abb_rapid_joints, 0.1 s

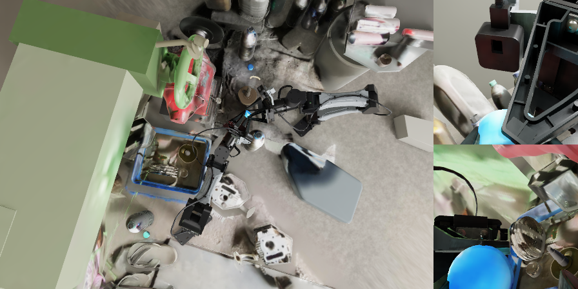R joints 50 53 43 5 -12 43, 200 -109 329, 47 88 -8, 61 -39 -69, 53. L joints -64 101 63 54 11 28, 201 -92 336, 24 -94 26, -79 -34 -50, 29. Camera 70 182 1502, 10 -9 -99, -66 -75 0
T_ROB_R: MoveAbsJ [50.1,53.4,43.4,5.5,-11.5,43.4], vmax, fine, tool0;
T_ROB_R: g_MoveTo 53.3;
T_ROB_L: MoveAbsJ [-64.1,101.2,62.5,53.9,10.7,28.1], vmax, fine, tool0;
T_ROB_L: g_MoveTo 29.3;

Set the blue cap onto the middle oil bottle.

T_ROB_R: MoveAbsJ [50.2,53.3,44.0,4.9,-10.9,43.2], vmax, fine, tool0;
T_ROB_R: g_MoveTo 52.0;
T_ROB_L: g_MoveTo 23.9;
